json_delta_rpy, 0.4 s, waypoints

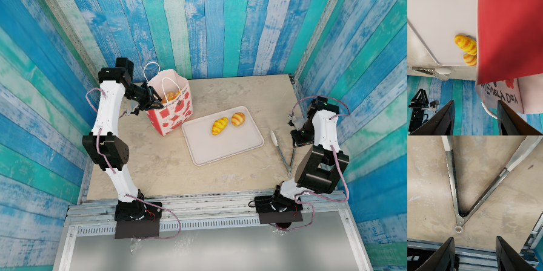R 219 -404 136, -1 0 -100, 22 -98 -1, 33. L 379 178 272, 15 -62 -77, 97 24 -1, 35. Camera -190 11 980, 49 -1 -87, -5 -100 -2

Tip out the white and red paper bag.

{"right": {"position": {"x": -0.2, "y": -0.1, "z": -0.1}, "rotation": {"roll": 0.0, "pitch": 0.0, "yaw": 0.1}}, "left": {"position": {"x": 4.8, "y": -6.4, "z": -17.8}, "rotation": {"roll": 0.4, "pitch": -2.9, "yaw": 1.0}, "grip": 0.37}}
